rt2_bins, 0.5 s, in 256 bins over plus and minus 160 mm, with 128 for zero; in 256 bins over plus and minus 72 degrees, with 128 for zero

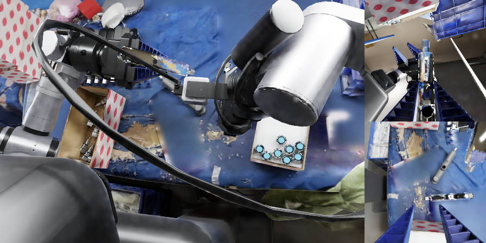R 285 -120 183, 5 53 -85, 100 -6 2, 48. L 371 -7 236, -19 -98 -2, 95 -19 26, 29. Camera 143 -204 707, 21 30 -93, 6 -96 -29

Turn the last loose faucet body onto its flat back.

0 86 61 105 97 147 128 137 128 128 128 128 128 128 255
